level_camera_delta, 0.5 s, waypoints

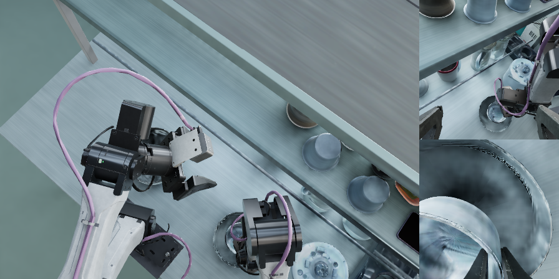R 111 1234 44, -5 100 8, 45 9 -89, 9. L -8 772 193, 82 57 4, 20 -21 -96, 77. Camera 1305, 0 95 31, 100 0 0

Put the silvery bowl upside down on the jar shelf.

R491364560552484501491 L500500500500500500501
